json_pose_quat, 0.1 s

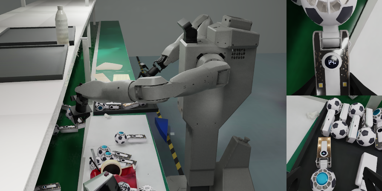R 343 -376 165, 75 26 -61, 33 -95 0, 88. L 709 137 130, 19 -38 -90, -89 -46 0, 43. Base. Camera 491 1783 867, -7 -94 -34, -100 8 0
{"right": {"position": [0.343, -0.376, 0.165], "rotation": [0.072, -0.885, -0.149, -0.435], "gripper": 0.088}, "left": {"position": [0.709, 0.137, 0.130], "rotation": [0.116, 0.833, -0.509, 0.187], "gripper": 0.043}, "base": [0.000, 0.000, 0.000]}

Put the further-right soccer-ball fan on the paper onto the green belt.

{"right": {"rotation": [0.072, -0.885, -0.148, -0.435], "gripper": 0.090}, "left": {"position": [0.726, 0.158, 0.107], "rotation": [0.117, 0.819, -0.534, 0.173], "gripper": 0.000}}
